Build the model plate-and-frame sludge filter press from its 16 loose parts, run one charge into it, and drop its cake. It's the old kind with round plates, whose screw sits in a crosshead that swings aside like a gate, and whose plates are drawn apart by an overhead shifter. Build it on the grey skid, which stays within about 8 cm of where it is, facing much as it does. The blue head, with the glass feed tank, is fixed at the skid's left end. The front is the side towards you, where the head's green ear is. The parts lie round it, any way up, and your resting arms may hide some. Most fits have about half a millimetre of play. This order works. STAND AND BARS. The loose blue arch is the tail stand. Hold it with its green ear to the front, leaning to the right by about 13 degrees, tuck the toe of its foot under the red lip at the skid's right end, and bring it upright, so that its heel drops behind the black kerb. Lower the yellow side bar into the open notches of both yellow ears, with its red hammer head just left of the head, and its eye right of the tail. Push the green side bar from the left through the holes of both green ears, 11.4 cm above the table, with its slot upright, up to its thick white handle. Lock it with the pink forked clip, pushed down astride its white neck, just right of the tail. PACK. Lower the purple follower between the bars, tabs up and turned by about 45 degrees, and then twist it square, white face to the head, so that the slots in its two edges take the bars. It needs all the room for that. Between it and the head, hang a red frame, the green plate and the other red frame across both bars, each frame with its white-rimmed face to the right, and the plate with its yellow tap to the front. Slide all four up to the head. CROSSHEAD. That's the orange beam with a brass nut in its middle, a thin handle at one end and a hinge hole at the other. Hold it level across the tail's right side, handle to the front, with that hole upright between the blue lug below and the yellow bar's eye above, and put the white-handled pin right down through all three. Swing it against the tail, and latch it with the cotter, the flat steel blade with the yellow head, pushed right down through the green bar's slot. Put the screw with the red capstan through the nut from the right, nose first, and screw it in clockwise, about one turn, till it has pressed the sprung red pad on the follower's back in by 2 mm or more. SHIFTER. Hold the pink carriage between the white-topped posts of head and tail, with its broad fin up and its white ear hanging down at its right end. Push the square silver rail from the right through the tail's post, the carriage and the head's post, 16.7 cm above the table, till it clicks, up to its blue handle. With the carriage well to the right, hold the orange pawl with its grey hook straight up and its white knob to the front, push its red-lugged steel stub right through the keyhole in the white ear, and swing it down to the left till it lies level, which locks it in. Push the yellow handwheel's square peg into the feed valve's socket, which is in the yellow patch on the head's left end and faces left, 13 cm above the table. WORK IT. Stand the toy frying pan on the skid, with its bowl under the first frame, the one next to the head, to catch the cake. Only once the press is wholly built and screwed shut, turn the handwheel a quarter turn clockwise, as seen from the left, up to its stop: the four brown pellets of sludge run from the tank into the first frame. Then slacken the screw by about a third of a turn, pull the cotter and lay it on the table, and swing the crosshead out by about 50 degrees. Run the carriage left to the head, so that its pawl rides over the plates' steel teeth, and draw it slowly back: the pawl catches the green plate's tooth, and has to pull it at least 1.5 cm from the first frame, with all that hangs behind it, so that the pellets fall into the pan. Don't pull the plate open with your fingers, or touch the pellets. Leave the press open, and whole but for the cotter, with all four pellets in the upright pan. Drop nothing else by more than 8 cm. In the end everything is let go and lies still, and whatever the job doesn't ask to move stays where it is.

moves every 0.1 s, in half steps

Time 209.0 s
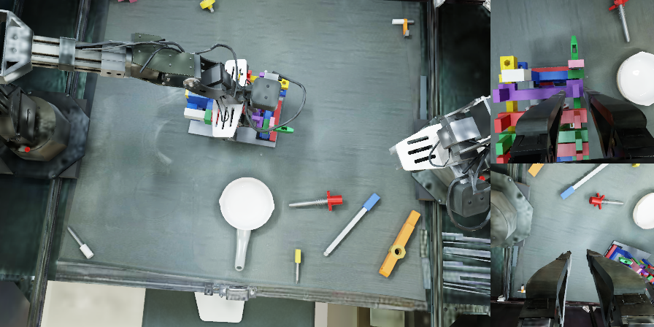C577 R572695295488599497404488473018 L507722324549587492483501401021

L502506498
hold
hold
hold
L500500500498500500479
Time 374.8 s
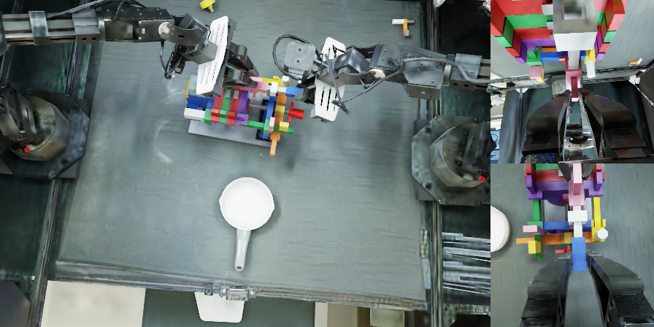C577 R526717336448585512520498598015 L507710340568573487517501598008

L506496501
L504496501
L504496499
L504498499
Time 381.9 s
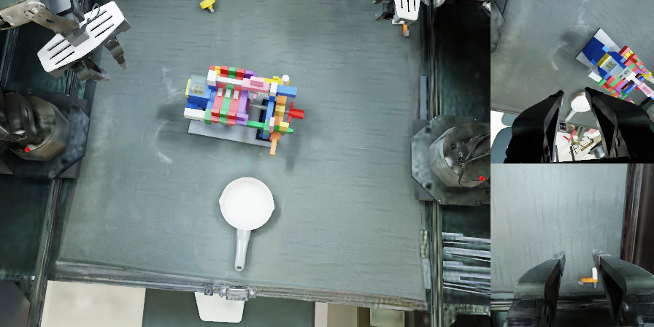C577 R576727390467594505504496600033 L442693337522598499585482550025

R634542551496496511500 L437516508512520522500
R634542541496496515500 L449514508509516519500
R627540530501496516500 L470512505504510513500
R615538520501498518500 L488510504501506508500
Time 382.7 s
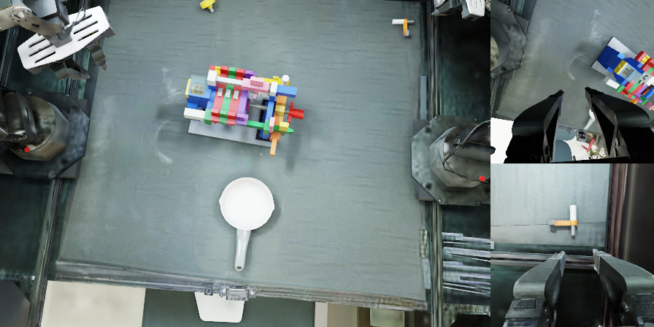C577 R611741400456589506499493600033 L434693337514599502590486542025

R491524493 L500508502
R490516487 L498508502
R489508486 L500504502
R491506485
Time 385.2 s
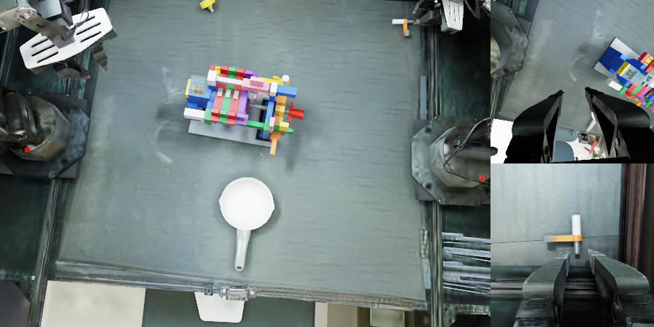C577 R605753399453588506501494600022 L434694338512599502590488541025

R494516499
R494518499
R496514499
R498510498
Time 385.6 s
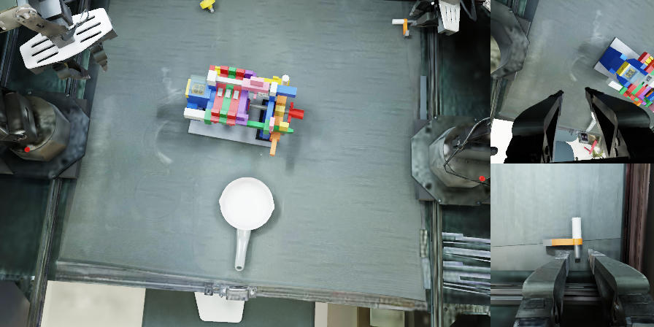C577 R604755399453588506501494600022 L434694338512599502590488541025

R500506498
R500506498
R502506498
R502506498
R500502498
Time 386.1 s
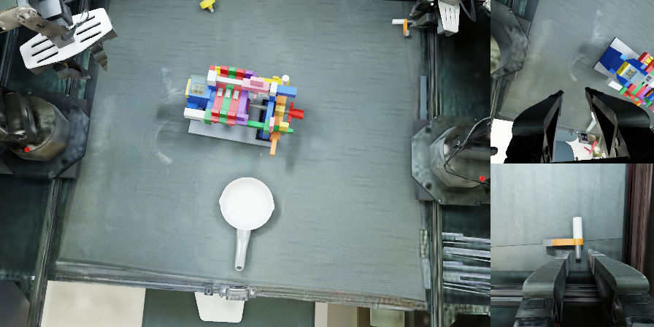C577 R604755399453588506501494600022 L434694338512599502590488541025

hold
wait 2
R500502500500500500478
R500502500500500500478
R500500500500500500491
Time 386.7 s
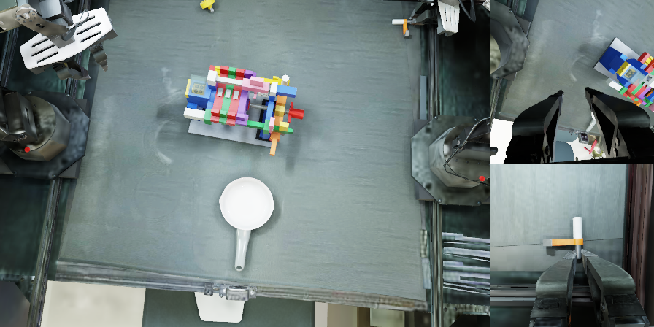C577 R604756399453588506501494600005 L434694338512599502590488541025

R500500502500500500495
R500500500500500500495
R500500500500500500495
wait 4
R502476500 L515492504507512503500
R502452500 L527484506511524506500
R512416498504498501495 L554468505520542509500
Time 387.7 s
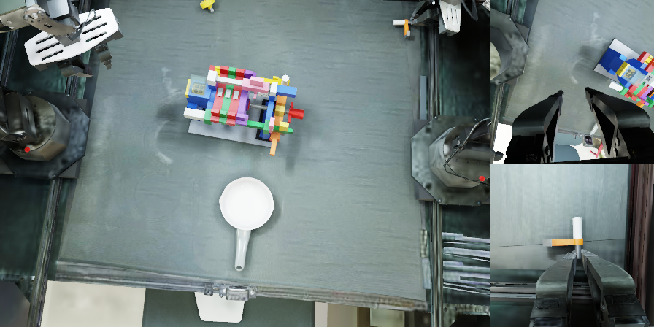C577 R604752397453588504500496600005 L436694339509599505594490533025

R520388499507498503495 L574458504526556510500
R513364494503500504495 L598452494533568513500
R502350488497504505495 L615448487539576514500
R452362490487502508495 L628450467541580516500
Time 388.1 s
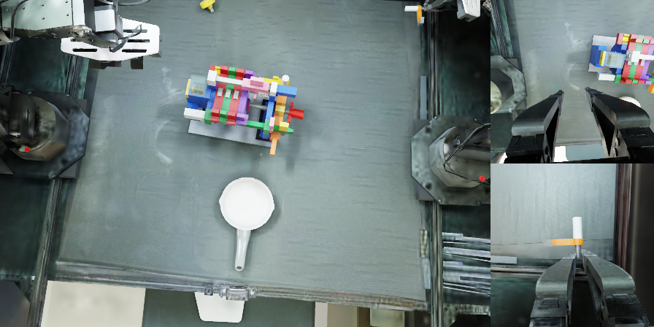C577 R603731394450587501502499600005 L453687338504597522599498490025

R410382495480500511495 L632452452543578515500
R373406493475496510495 L632456428543578515500
R358418487473494510495 L630458414545576513500
R355430479471494509495 L618468393544572511500
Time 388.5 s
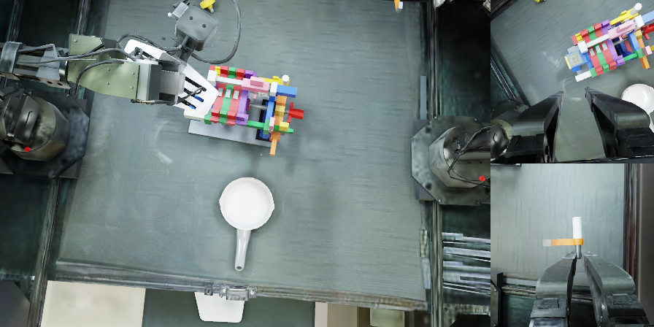C577 R582716391445582486501518598005 L476683326508589544583518447025

R356440473469494507495 L608472381544570509500
R356446461468492503495 L588480380540562508500
R356450451468490501495 L571484387535552504500
R360454440467490499495 L555496414527540502500
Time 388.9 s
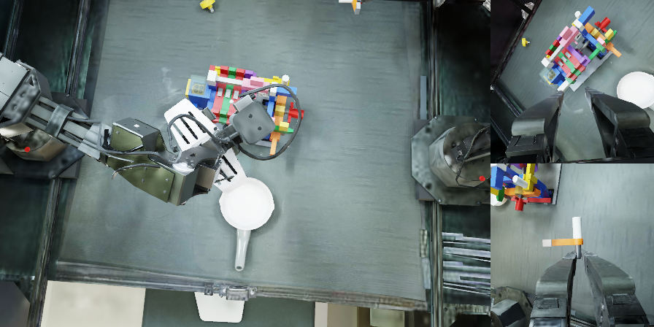C577 R557709383446577466498540592005 L492683307520578559556540427025

R365454431467488497495 L544502436522532498500
R372456422468488493495 L530508475512520496500
R376458411470486491495 L520508501505510493500
R384458402470484489495 L510498509501504494500
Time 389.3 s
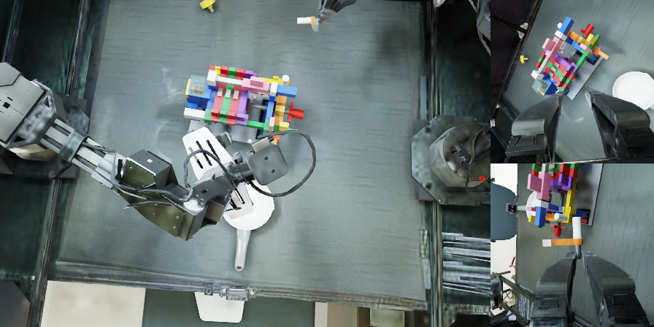C577 R535704368454570446496560580005 L497688301526574562546547425025

R391458394472484488495 L503490508
R402460384473482484495 L499484504
R407458378475482484495 L499482504499500494500
R420458369476480480495 L497482505
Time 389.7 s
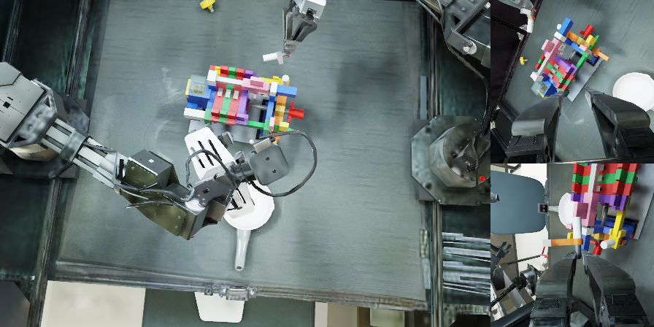C577 R519699346469563429499574567005 L498689302527574562546547425025

R429460368478480479495 L496484503
R445462375483480481495 L497482505
R455466386485480482495 L496484501
R468470404488484486495 L498490500
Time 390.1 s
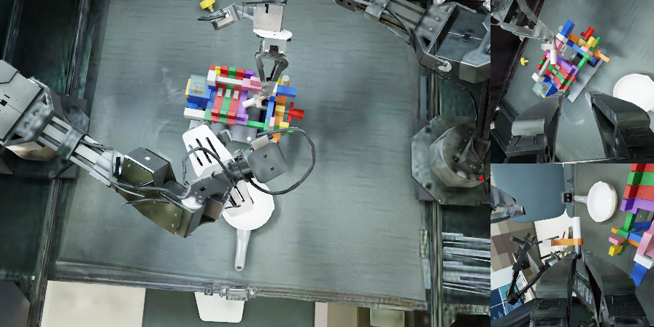C577 R510696324488557419505582557005 L497687302528573562547546425025

R476472419492486487495 L500494500
R484474438495490493495
R488476451495492497495
R492478475
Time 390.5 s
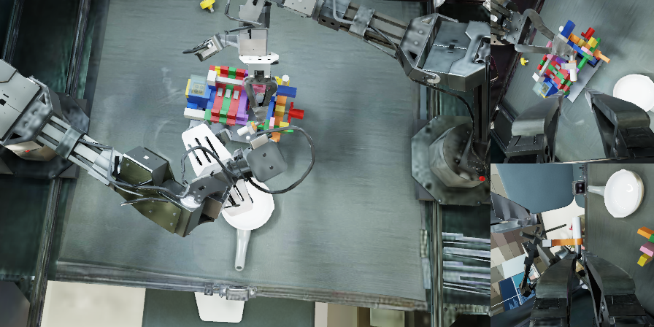C577 R507694313498554416508584554005 L497687302528573562547546424025

R493480493
R494484501
R496482503501500506495
R496482503501500506495
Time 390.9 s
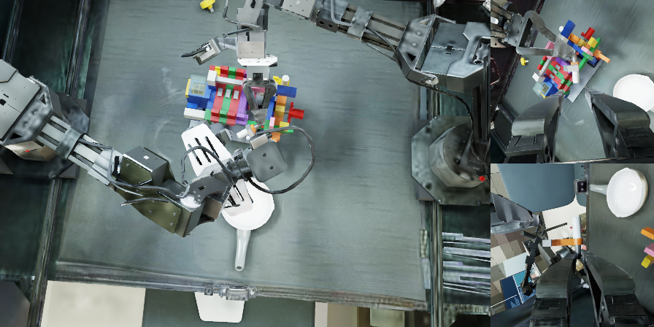C577 R507694312498554416508584554005 L497687302528573562547546424025

R496484503501500506495
R496488503
R498490502
R500492502
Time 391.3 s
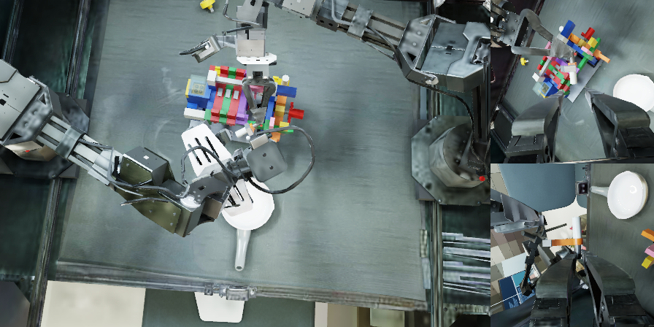C577 R506692312497554416507584554005 L497687302528573562547546424025

R500494500
R500496500
R500496500
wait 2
R502496500
hold
L503510508498498500500
L507518517496498501500
L510528525
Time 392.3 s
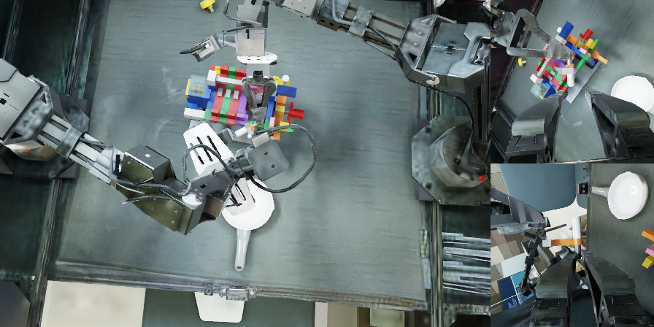C577 R506692312497554416506584554005 L498687302529574561547544424025

L507530531
L507530527498498500500
L504526522
L503520518
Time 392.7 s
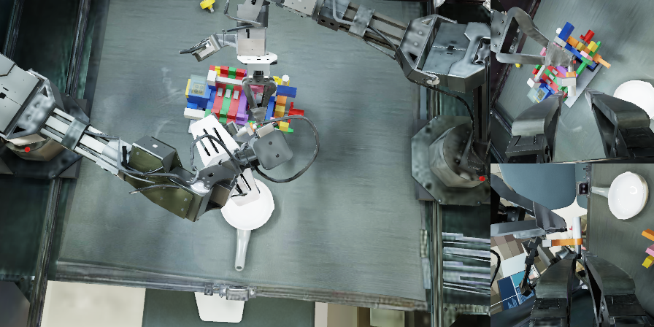C577 R507692312497554416506584554005 L500692307529575560548543424025

L501518516
L501518516
L498514512
L498514512
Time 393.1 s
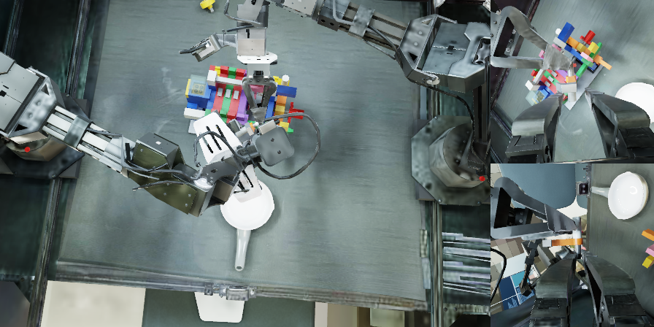C577 R507692312497554416506584554005 L501694308529575560548543423025

L500516512
L500514512
L498510511
L495506507
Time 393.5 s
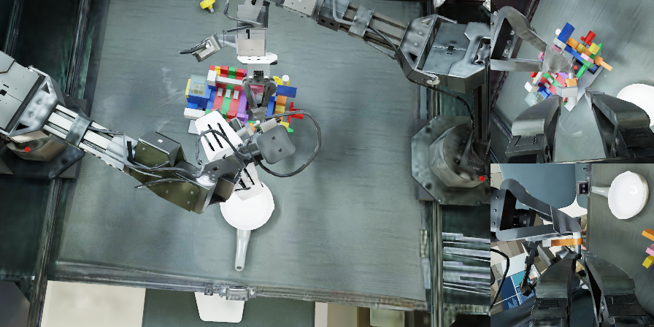C577 R507692312497554416506584554005 L502695309529575560548543423025

L495506507
L495506505
L497504505
L497500505
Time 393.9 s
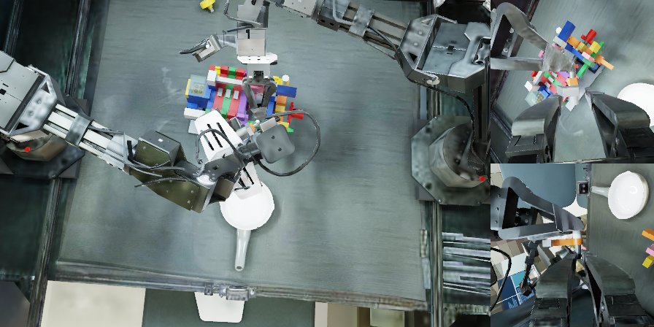C577 R507692312497554416506584554005 L501696310528575560548543424025

hold
hold
hold
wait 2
L500500500500500502474
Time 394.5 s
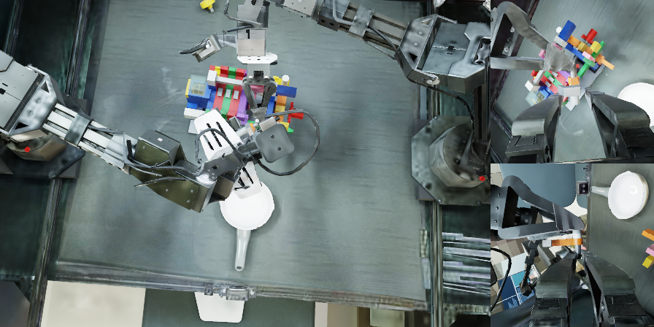C577 R507692312497554416506584554005 L501696310528575560548543424025

L500500500500500500475
L502500498500500500488
L502500498500500500490
L502500500500500500490
L502502498500500500490
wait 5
R498498500500500502514
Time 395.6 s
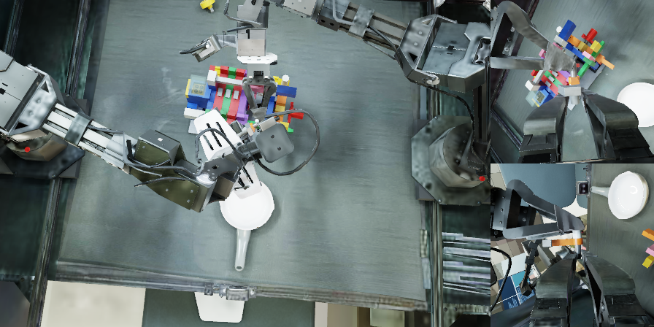C577 R507692312497554416506584554006 L501696310528575560548543424011

R500500502500500500511
R500500502500500500508
hold
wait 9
R501486518
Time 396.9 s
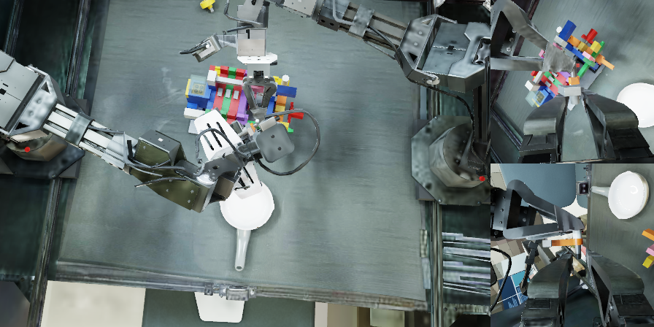C577 R507691312497554416506584554015 L501696310528575560548543424011

R502474538 L500498500
R517462554510504496500
R530458556519508493500
R573458535540518487500 L503508504491492497490
